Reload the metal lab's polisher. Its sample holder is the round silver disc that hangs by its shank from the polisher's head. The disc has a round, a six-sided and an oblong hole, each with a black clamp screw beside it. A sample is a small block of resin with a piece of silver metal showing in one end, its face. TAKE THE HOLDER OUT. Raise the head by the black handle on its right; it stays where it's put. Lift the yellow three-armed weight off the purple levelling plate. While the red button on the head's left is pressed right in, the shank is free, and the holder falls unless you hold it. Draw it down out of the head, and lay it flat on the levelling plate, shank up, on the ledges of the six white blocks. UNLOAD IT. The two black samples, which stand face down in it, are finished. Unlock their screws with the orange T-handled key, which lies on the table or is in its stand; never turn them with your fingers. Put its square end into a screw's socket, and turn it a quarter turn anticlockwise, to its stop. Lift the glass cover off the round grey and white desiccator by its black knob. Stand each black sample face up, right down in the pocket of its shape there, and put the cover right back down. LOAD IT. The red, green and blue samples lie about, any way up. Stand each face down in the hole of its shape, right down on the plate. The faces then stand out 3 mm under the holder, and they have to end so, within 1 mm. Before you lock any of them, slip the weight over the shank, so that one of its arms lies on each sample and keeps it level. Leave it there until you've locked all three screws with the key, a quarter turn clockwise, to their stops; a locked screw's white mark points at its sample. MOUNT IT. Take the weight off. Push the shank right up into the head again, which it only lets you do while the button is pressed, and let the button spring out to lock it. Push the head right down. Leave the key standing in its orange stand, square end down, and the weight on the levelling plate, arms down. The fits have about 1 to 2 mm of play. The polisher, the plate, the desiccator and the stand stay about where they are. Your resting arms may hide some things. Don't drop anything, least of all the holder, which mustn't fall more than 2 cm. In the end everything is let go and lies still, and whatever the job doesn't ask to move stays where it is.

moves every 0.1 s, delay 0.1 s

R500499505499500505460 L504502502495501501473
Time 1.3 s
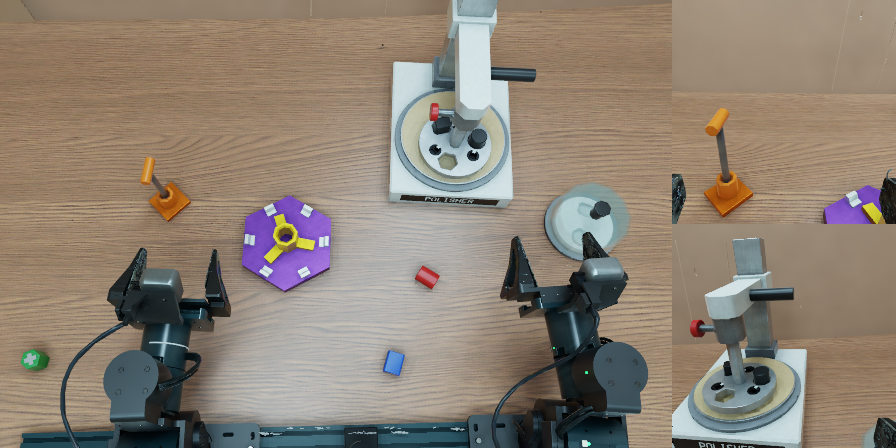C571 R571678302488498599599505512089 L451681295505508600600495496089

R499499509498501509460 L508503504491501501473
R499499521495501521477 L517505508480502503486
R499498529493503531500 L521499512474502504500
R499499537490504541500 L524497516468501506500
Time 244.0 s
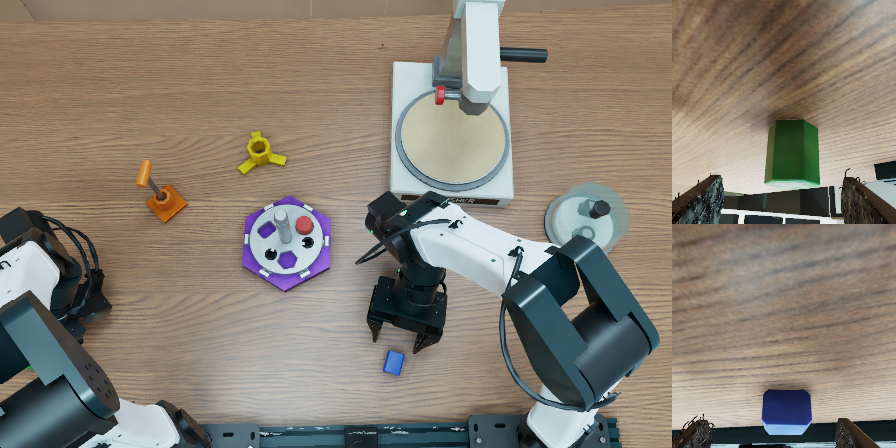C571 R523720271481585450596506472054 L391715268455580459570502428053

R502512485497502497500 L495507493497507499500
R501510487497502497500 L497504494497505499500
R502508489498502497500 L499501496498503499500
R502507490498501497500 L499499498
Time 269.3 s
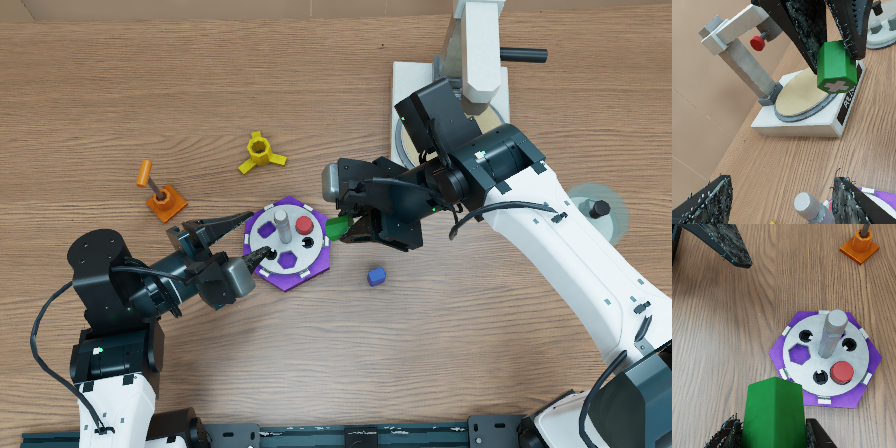C571 R503675300433573485485507599025 L470671298576520562543556429045

R489516498528469474490 L433502491504474502500
R489520505530468473490 L432503491503474502500
R490521509532468472490 L432502491503474502500
R488524513532467472490 L436498492504476504500
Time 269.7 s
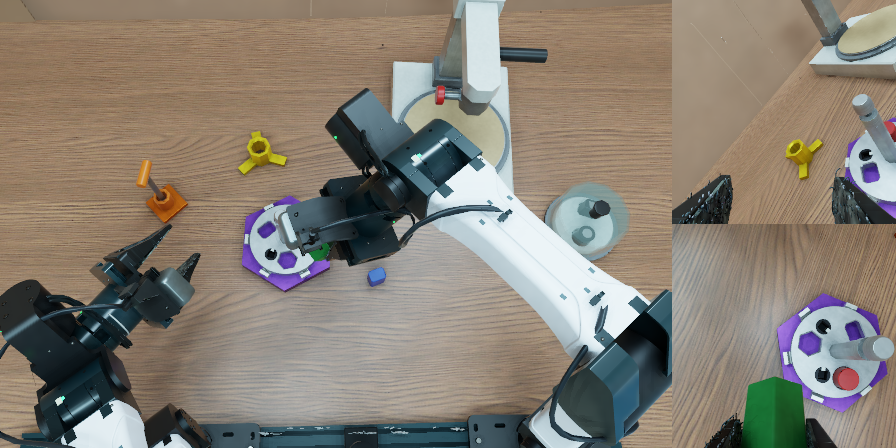C571 R497680297460590485453493588025 L447673295549521585566555449045

R488526516531467471490 L440496493503478504500
R485530520531467471490 L455496496502484502500
R484531523531468470490 L467495498501489501500
R483532525530469471490 L481494499502494501500
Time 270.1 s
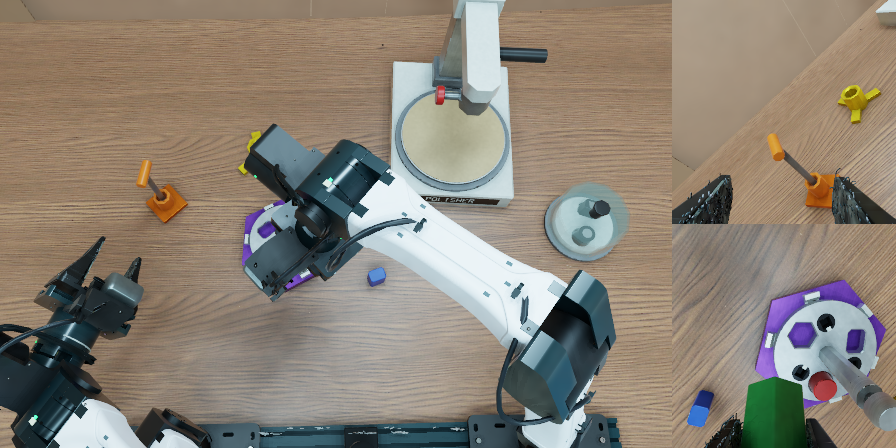C571 R490690299489599502423490564025 L431674293529521593575556464045

R482532527529469471490 L489493500502497502500
R486532526525474476490 L494492500
R489531524522479480490 L495493500
R495526519516486487490 L495493500
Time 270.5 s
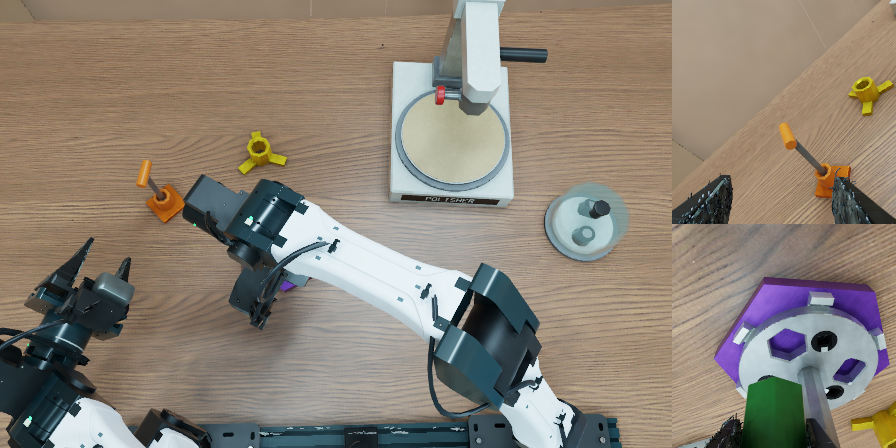C571 R484702303509597522408500538025 L430674293528521594575556466045

R500525514511492491490 L495493500
R504521508507495493490 L496493500
R506519505505497494490 L495493500
R505514503504497495490 L496494500
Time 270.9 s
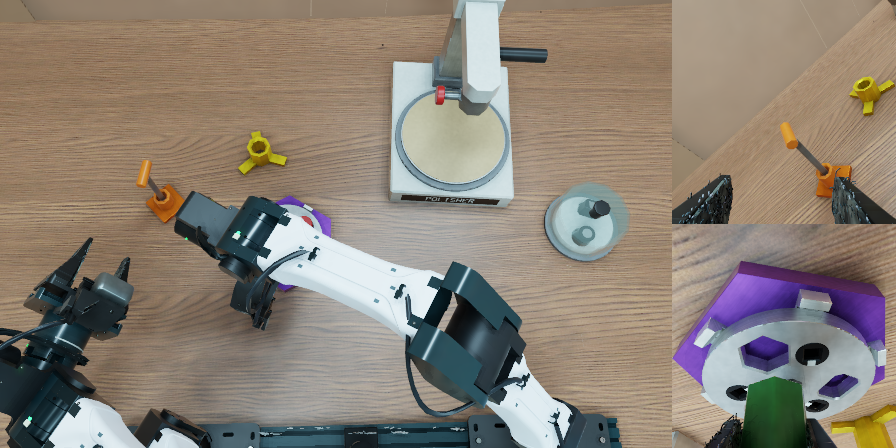C571 R483708306511595529406501533025 L429674293527520594575556466045

R504509503504498495490 L497494500
R503506503503498496490 L497495500
R502505503503498496490 L497495500
R502505502503498496490 L497495501
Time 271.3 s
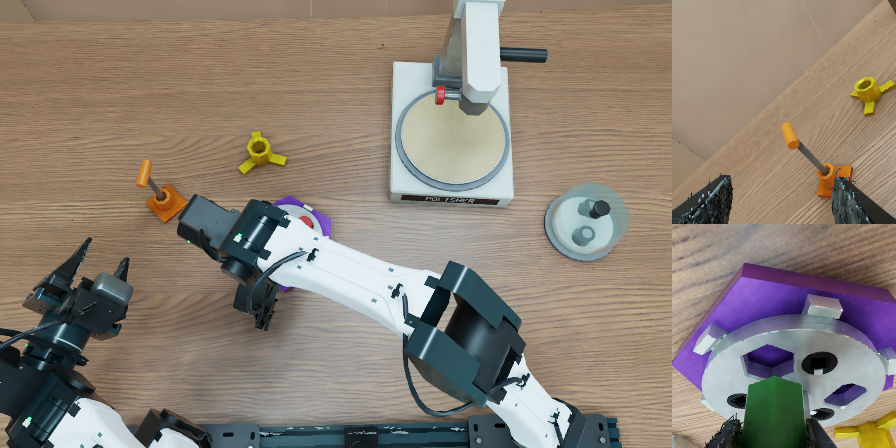C571 R484709306512595529406501533025 L429674293527520594575557466045

R502505502503498496490 L497495501
R502505502503498496490 L497495500
R502505502503498496490 L497495500
R502505502503498496490 L497495500
R502504502503498497490 L497495500
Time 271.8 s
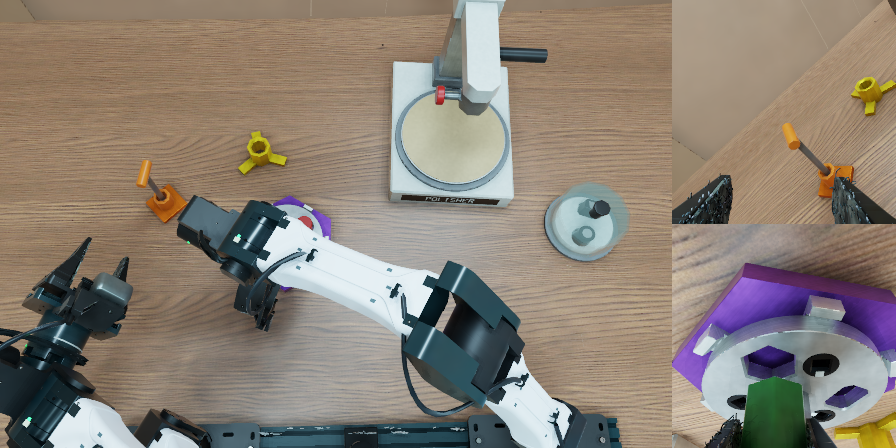C571 R484710306513594530405503532025 L429673293527520594575557466045

R502502502502499498490 L497496500
R501501502 L497496500
L497496500
L497496500
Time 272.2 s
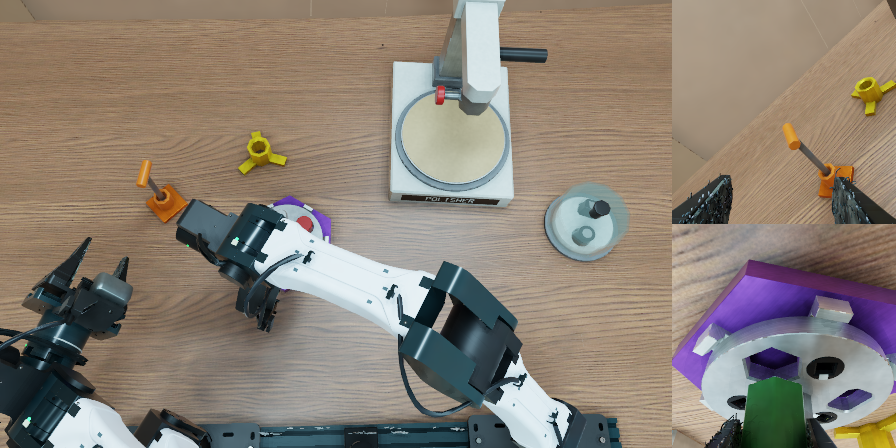C571 R484710307514594531405504532025 L429673293527520594575557466045

L497496500
L498496500
L499498500
hold
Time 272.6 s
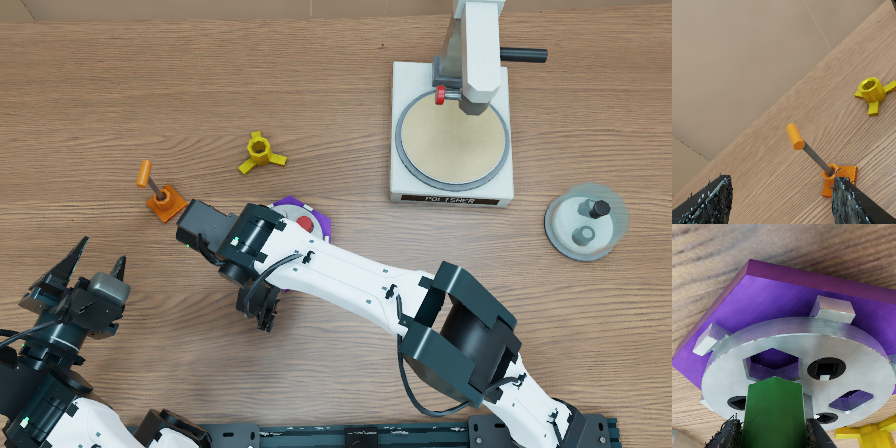C571 R484710307514594532405504531025 L429672293527520594575558467045

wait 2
R500502497
R499504493499500500490
R499505493
R500505495
R501505497
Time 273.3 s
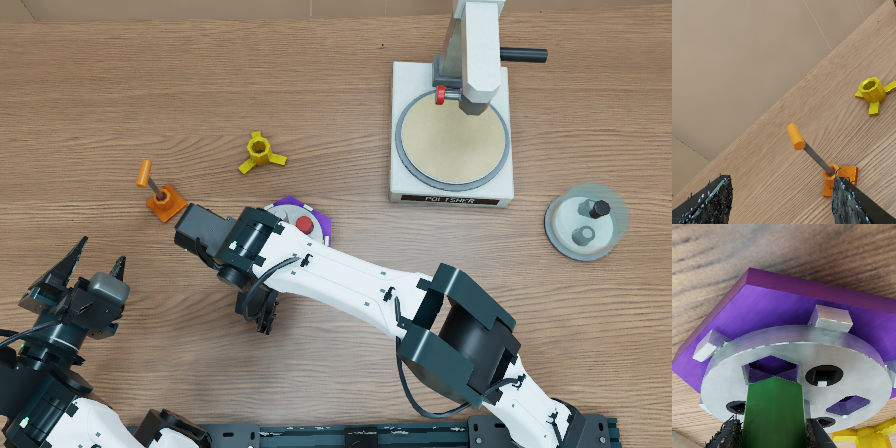C571 R483711306514594532405504530025 L429672293527520594575558467045

R502505498
R502504498
R502503498
R501503498
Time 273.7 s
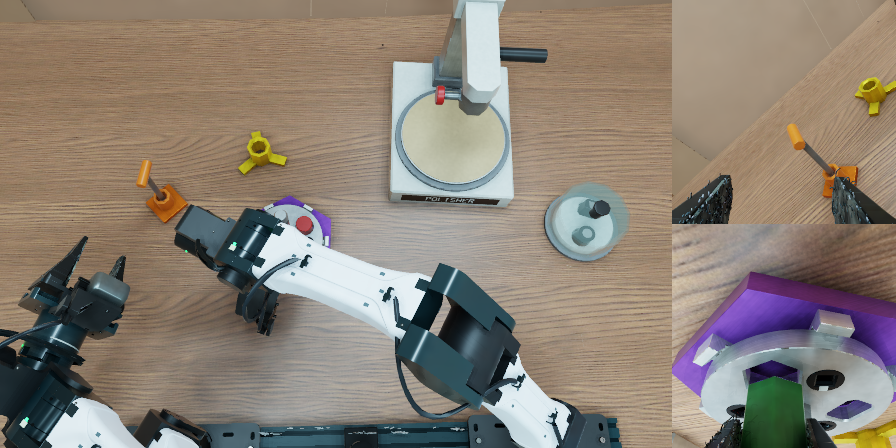C571 R484711306515594532405504530025 L429672293527520594575558467045

R501503498
R501503498
R501503498
R501503498
R501503498
R501502498
R500501498
R500501499
hold
R500504499
R500506498
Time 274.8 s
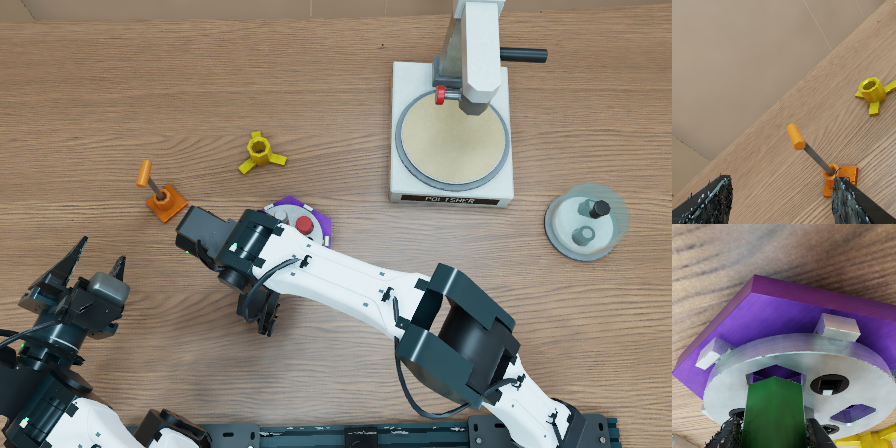C571 R484712306515594532405505530025 L428672293527520594575558467045

R501507498499500500490
R501508498
R500509498
R501507498
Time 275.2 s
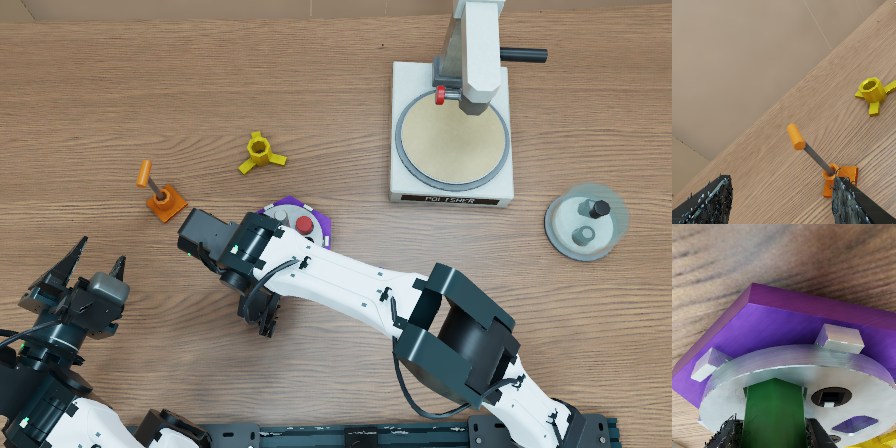C571 R484714305515594532405504530026 L428672293527520594575558467045

R500507498
R500507499500500501490
R500506499
R501503498
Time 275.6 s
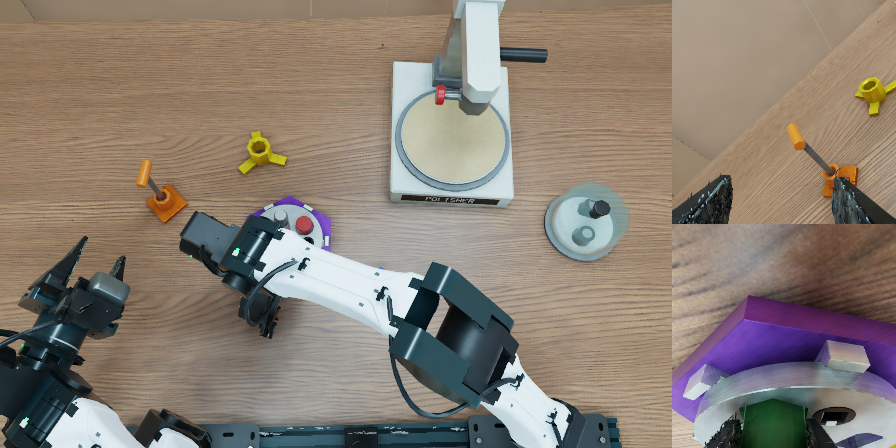C571 R484716305514594532405504530026 L428672293527520594575558467045

R501502498
R500500500
R500500500500500500490
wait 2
R500500500500500500517
R500500500500500500517
R500500500500500500515
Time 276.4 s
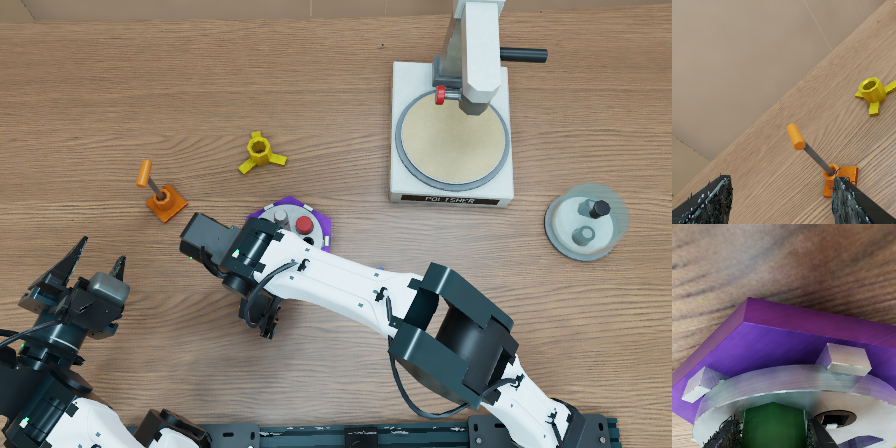C571 R485716305516593532405506530040 L428672293527520594575558467045

R496500501
R496500501
R495500501
R496500501
R496500501
R491484501501500505500
R486467500503500508500
R489457493502503509500
R493448487502507511500
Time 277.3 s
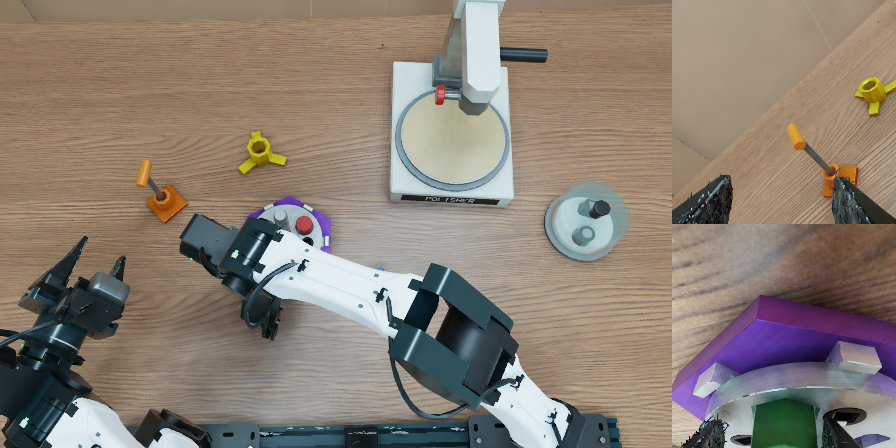C571 R484714305516593533405505530041 L428672293527520594575558467045

R510451479501518515500
R520455476501527519500
R537467472500538521500 L507502501496498499509
R545480470498546523500 L513505502492495498509
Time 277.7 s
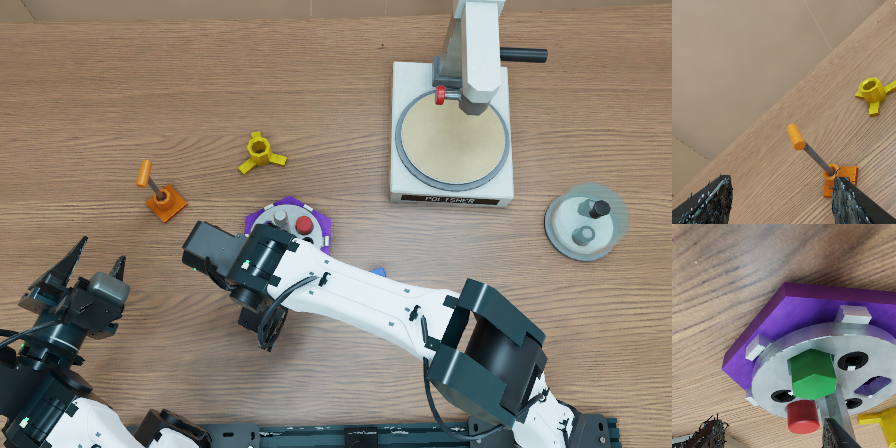C571 R492704297513594531413496549041 L429673293527520594576556466049

R548487473498550524500 L527511505483488496505
R546487477498553526500 L537517507475481493500
R543486482498554526500 L541525508466472490500
R543486487498556526500 L534529509460462490500
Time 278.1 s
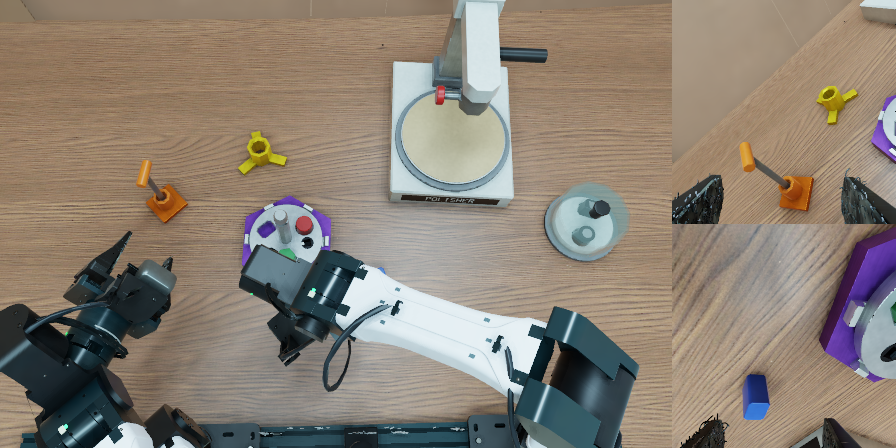C571 R508704287508596525447483583041 L449675294532539587576545452053

R540486492498555526500 L527528510458453492500
R537487495498555526500 L530526512457449494500
R534487499499555526500 L535526514457446496500
R533487502499554526500 L534519518464445499500
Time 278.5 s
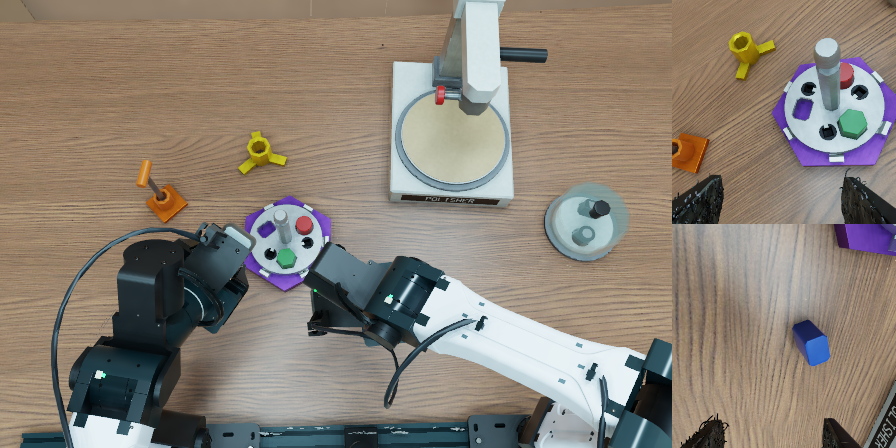C571 R522702285500597524502476597041 L470685294518581556587514453053

R531486508499554525500 L536513520471448498500
R531486512498553525500 L545510518474453495500
R531485518499552525500 L554512516473459492500
R533485522499551525500 L562517512470463490500
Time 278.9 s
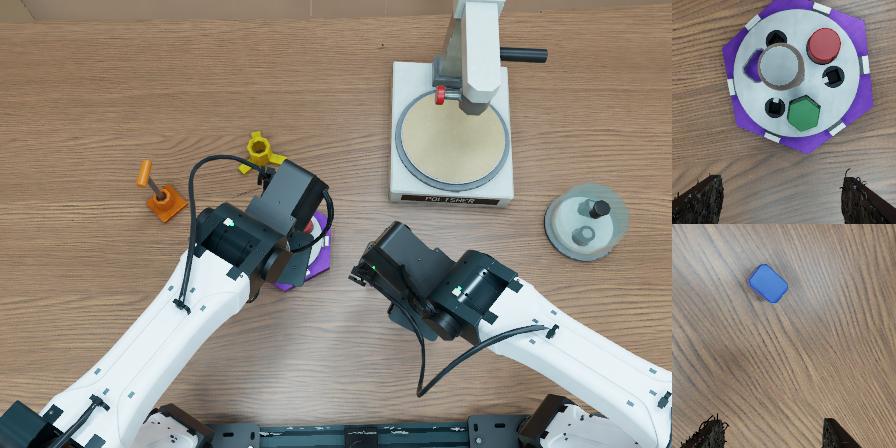C571 R533699290493596527557482581041 L485690300496598521600506492053

R534483526500546523500 L567519508468466488500
R536483528500540521500 L571520505466468488500
R530486521500528516500 L566523500468472489500
R522488515500518512500 L561527497471475489500
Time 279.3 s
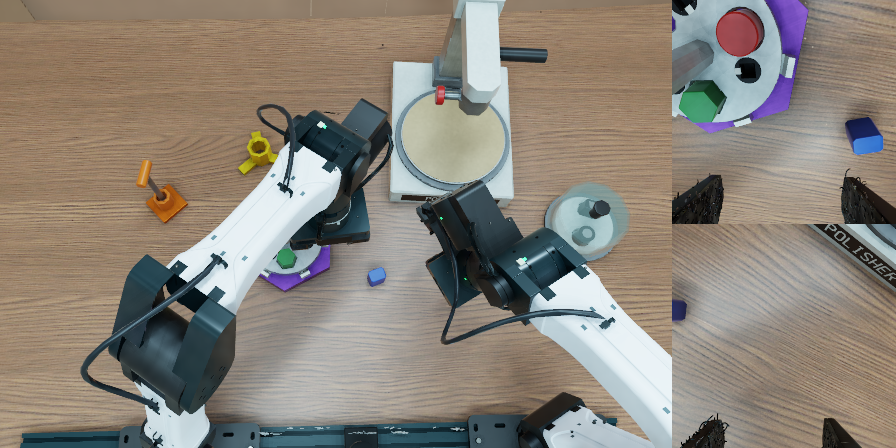C571 R546697299490595530589495546041 L505696306505599484597499524053

R509488508501509509500 L546529490479482492500
R501488505502504507500 L533529486486488495500
R497488503503502505500 L521523486492494498500
R497488504503501504500 L512521486495497500500
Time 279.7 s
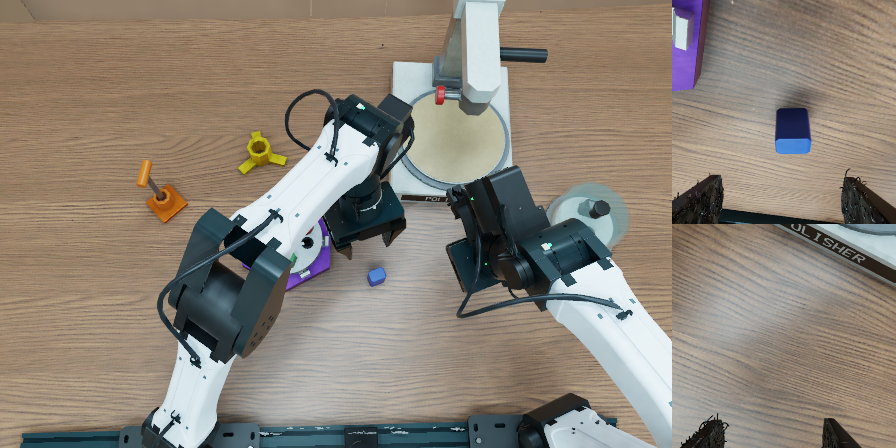C571 R549697300488595529591499540041 L517703306517594469592496539053

R498488504503502504500 L503518487496498502500
R498488504504502504500 L499516488496499504500
R498488504504502504500 L499512490497500504500
R498488504503502504500 L499511492498500503500
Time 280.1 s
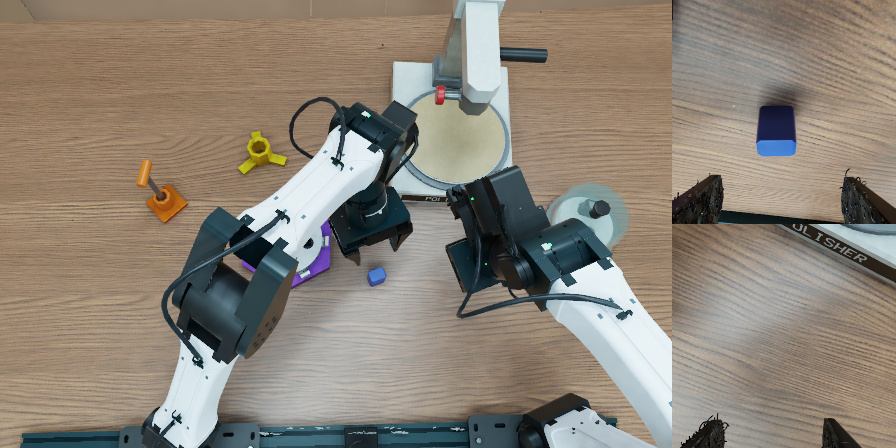C571 R549697300488595529592499540041 L518705304518593468591496541053

R498488504503501504500 L499511492498500503500
R498488504504501504500 L498511492498501503500
R498488504504502504500 L498510491498501504500
R498488504504502504500 L498510492498501504500
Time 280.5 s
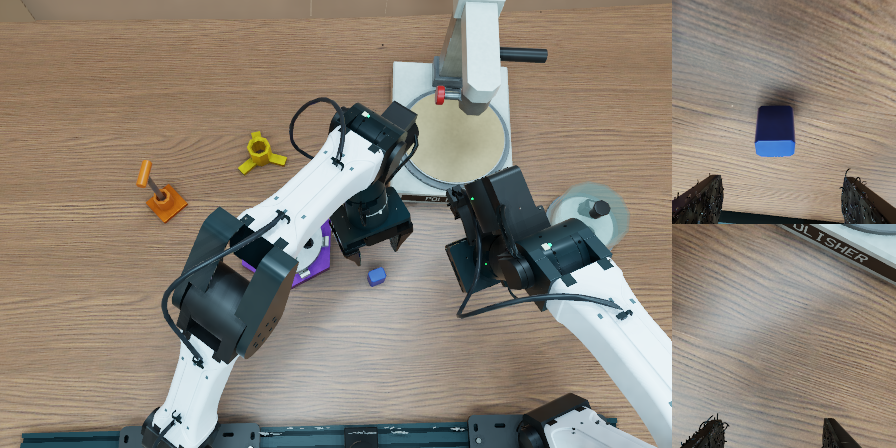C571 R549697300487595529592500540041 L518705304519593468591496541053

R499488504504502504500 L498510492498501504500
R499488504504502504500 L499510492498501503500
R498488504504501504500 L499510493499501503500
R498488504504501504500 L499510493498501503500
R499488504504502504500 L498510492498501504500
R499488504504502504500 L498510492498501504500
R499488504504501504500 L499510493499501503500
R499488504504502504500 L499510493499501503500
R498488504504501504500 L498510492498501504500
R498488504504501503500 L498510492498501504500
R498488504504501503500 L498510492498501504500
R498488504504501503500 L499510493499501503500
R499488504504501504500 L499510493499501503500
R499488504504502504500 L498510492498501504500
R498489504503501503500 L498510492498501504500
R498490504503501503500 L498510492498501504500
R498490504503501503500 L499510493499501503500
R506493504502504502500 L498508488504500505500
R514496504502507501500 L496505483508500507500
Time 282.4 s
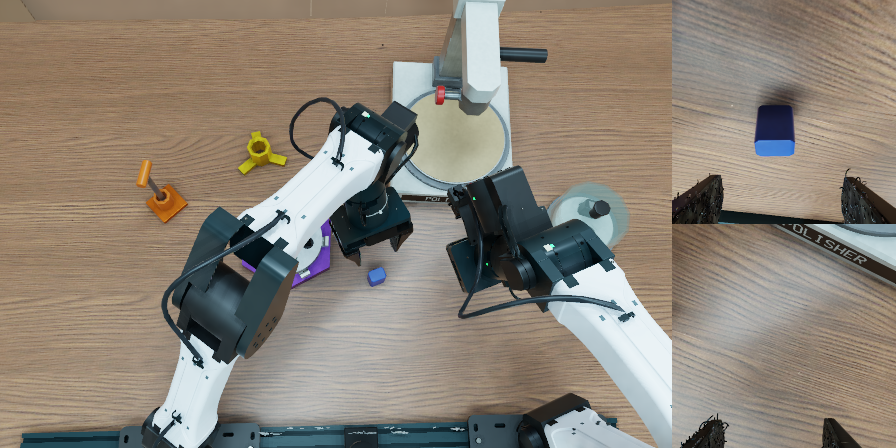C571 R549696300487595530592500540041 L518707304519593468591496541053

R532499506501514501500 L494497471520499512500
R547502507500520500500 L494485468533497514500
R556502507500524500500 L498481465543495520500
R557501507501525500500 L499486467548492524500
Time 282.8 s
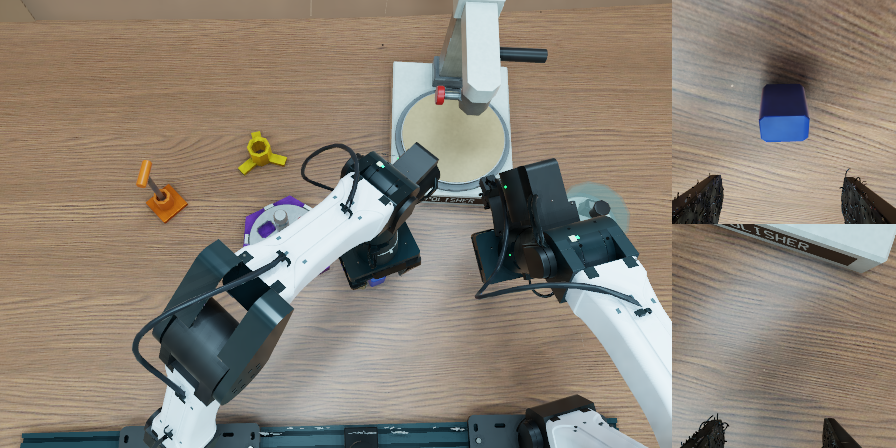C571 R562697303493595531598500520041 L521705291511599491593493537053

R546499506501520501500 L500499481547489525500
R535499504501515500500 L499506496546487523500
R518499502501508500500 L495511515538487517500
R508499502501504500500 L491520523530489513500
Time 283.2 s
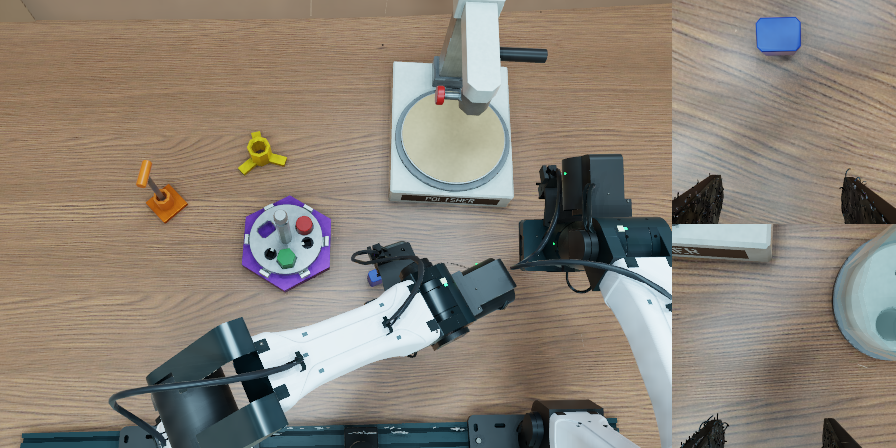C571 R575697305499595532600500501041 L527706281491595530592496538053

R503499502 L487521523521493510500
R503499501 L484518518514496508500
R503499501 L485512512509498507500
R503499501 L487508507507499506500
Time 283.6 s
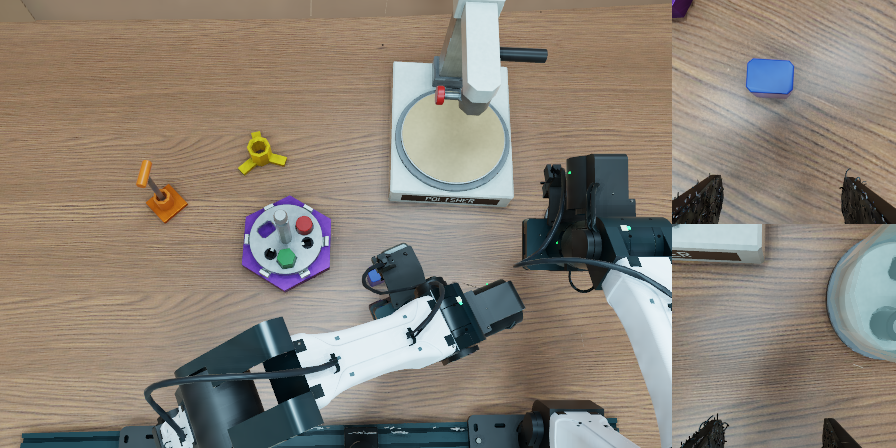C571 R575697305499595532600500501041 L527711286486590541590494542053

R503499501 L488506505506499506500
R503499501 L488506505505499506500
R503499501 L489506505505499506500
R502499501 L489506504505499505500
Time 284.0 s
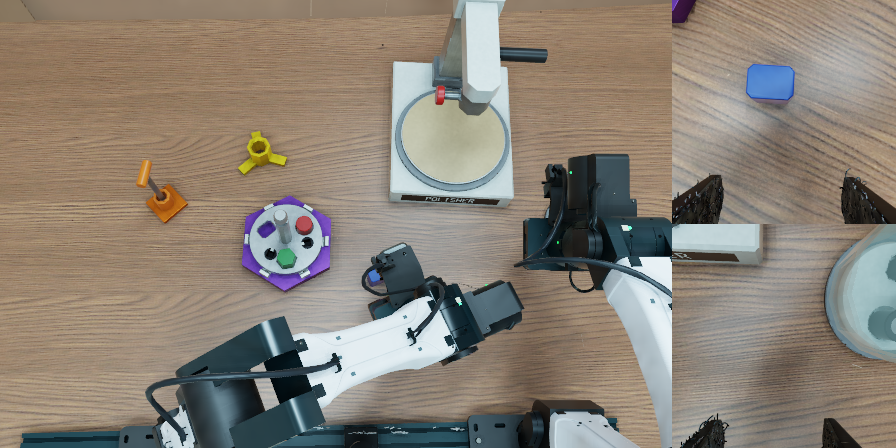C571 R575697305500595533600500500041 L527711286486590542590495543053

L489506504505499505500
L489506504505499505500
L489505504505499505500
L489506504505499505500
L489506504505499505500
L489506504505499505500
L489505504505500505500
L489505504505500505500
L491504504504500505500
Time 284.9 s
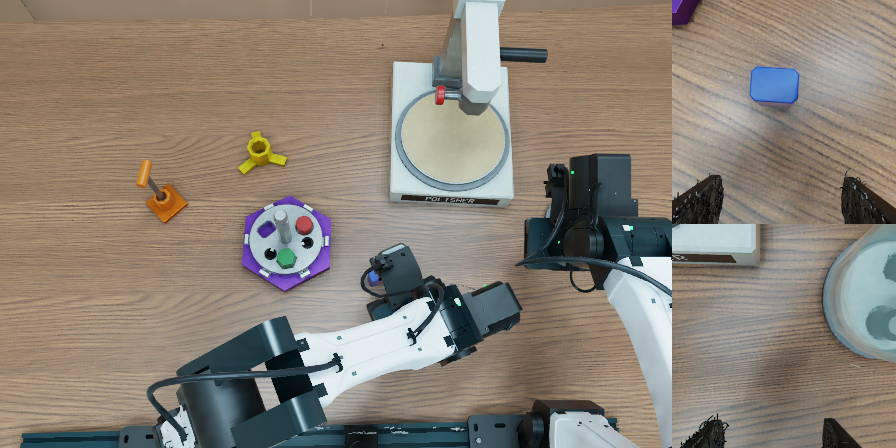C571 R576697305500595533600500499041 L525712286484589543590495543053

L494503503504500504500
L494503503503500504500
L494503503503500504500
L494503503503500503500
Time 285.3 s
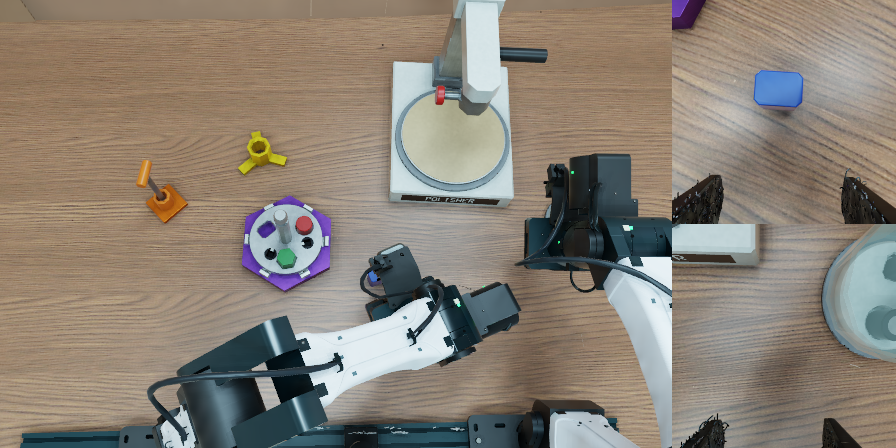C571 R576697305500595533600500499041 L525712287484589543590496543054

L494502503503500503500
L494502503503500503500
L494502503503500503500
L494502503503500503500
L494502503503500503500
L494502503503500503500
L495502502503500503500
L497501502502500502500
L498501501
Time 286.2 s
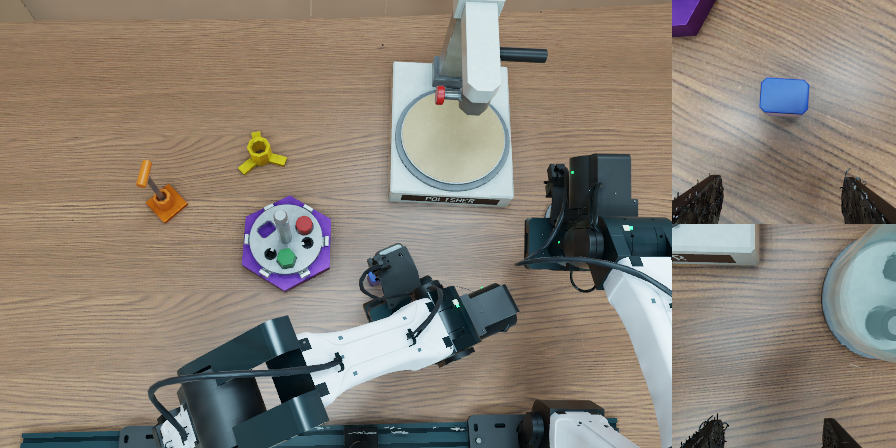C571 R576697305500595533600500499041 L524712287482587545590496543054

L499502500
L499502500
L498499502496500499500
L498496505491501496500
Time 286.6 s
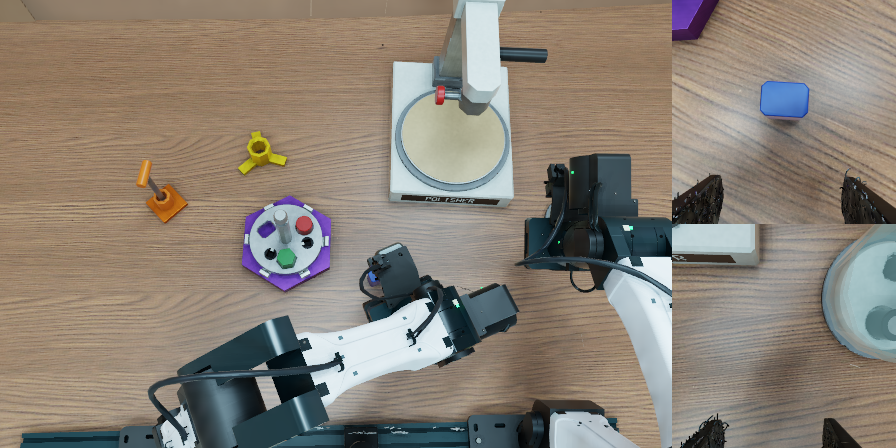C571 R576697305500595533600500499041 L524712288482587546590496543054

L496489512479502491500
L497481517469504485500
L500470523460506478500
L503464524455508473500
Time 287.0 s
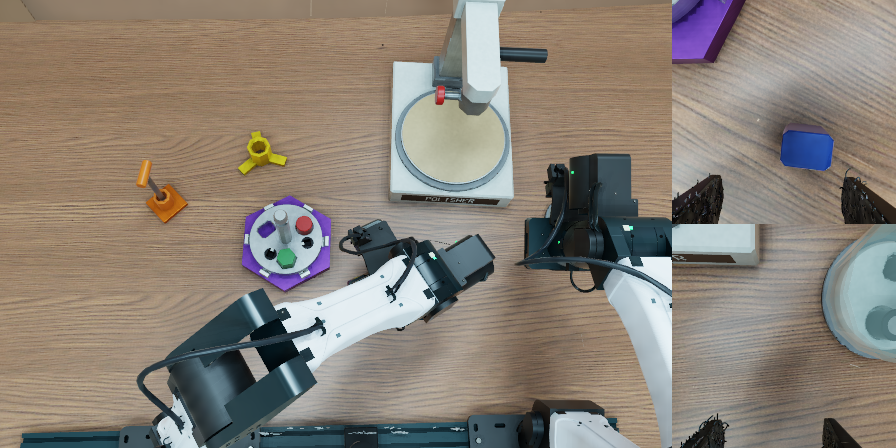C571 R576697305500595533600500499041 L517709296485597520587503549054

L508471519456510471500
L513485513458511472500
L518502500468511476500
L523510494479509479500
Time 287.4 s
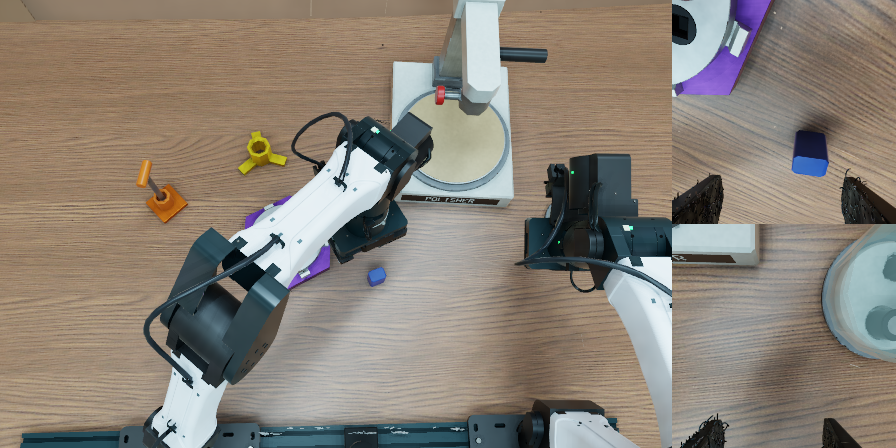C571 R576697305500595533600500499041 L512704306504597478589507546054

L521508489488506484500
L519506489493504488500
L515502492496502491500
L510501492496502494500
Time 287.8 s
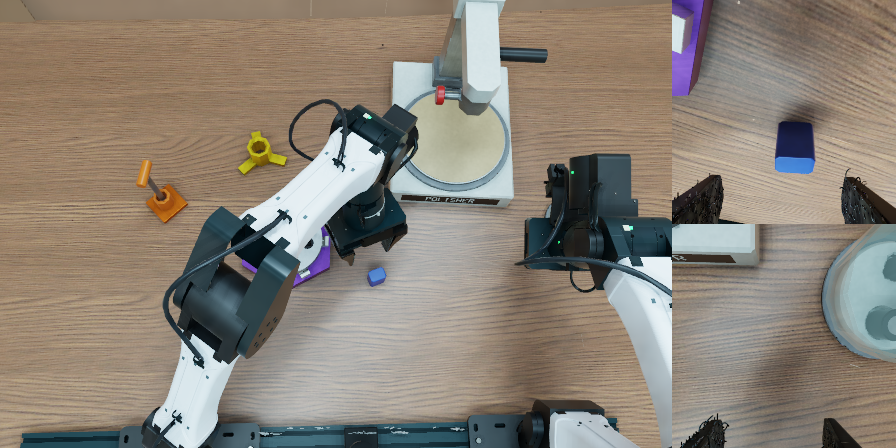C571 R576697305500595533600500499041 L515707304512594470591502542054

L508499493497501496500
L507499494497501496500
L507499494497501496500
L507499494497501496500
L507499494497501496500
L507499494497501496500
L507499494497501496500
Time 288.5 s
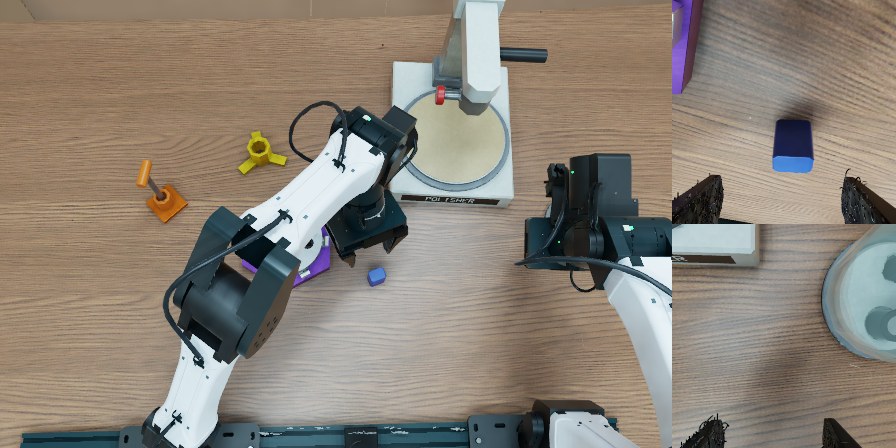C571 R576697305500594533600500499041 L516707304513594469591501542054

L506499495498501497500
L504500496
L503500497
L503500498
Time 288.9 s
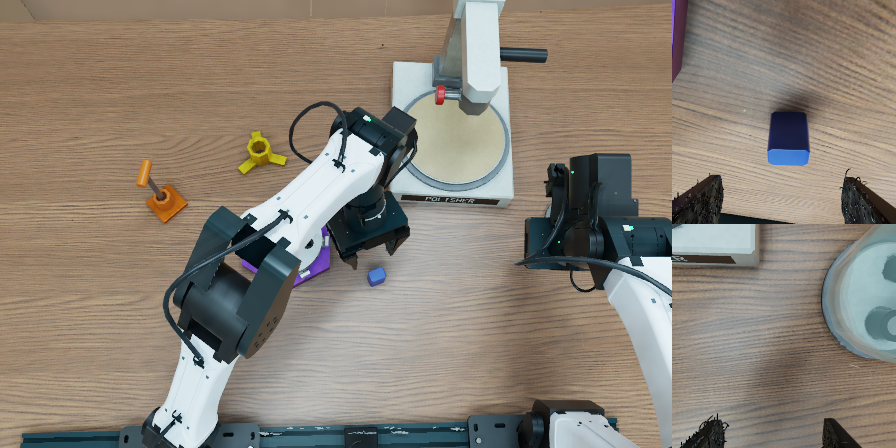C571 R576697305500594533600500499041 L516707303515593467591500542054

L503499499
L503499499
L503499499
L503499499
L503500499
L502499499
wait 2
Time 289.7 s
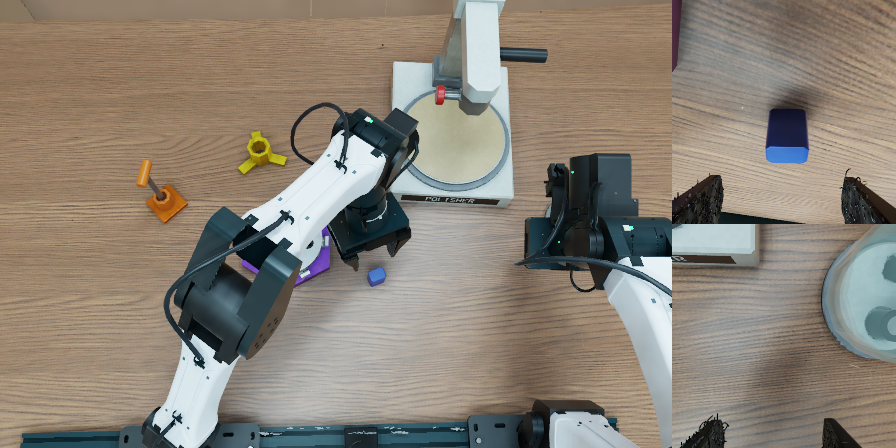C571 R576697305500594533600500499041 L517707303515593467591500541054

hold
L502499497505500502500
L503498493510501503500
L503493484522501509500
L503482481533500512500
L504473478544499515500
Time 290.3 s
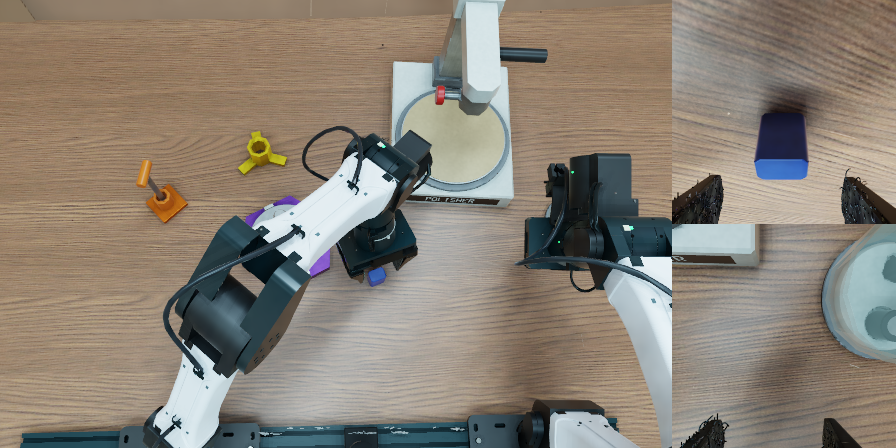C571 R576697305500594533600500499041 L521711296510597480594498535054

L503473479550497518500
L496483487550494518500
L493489497548492517500
L487497512539490512500
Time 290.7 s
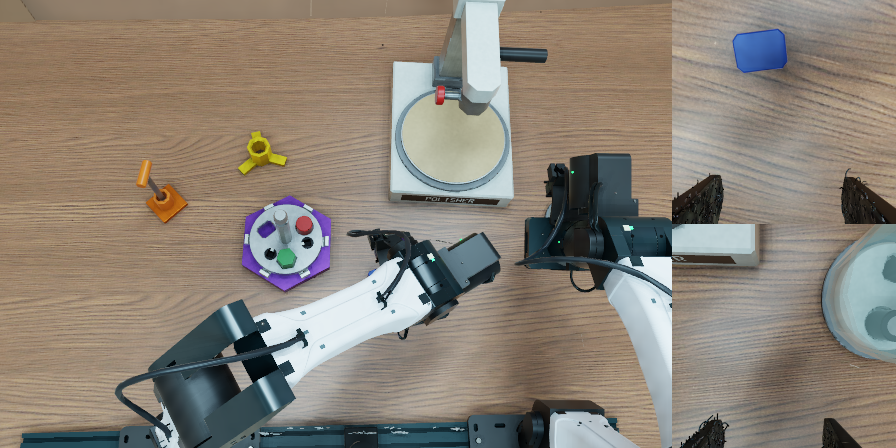C571 R576697305500594533600500499041 L526709282494597523596499526054

L487500523532491507500
L487502525522492504500
L487503523514494503500
L490501517509496503500
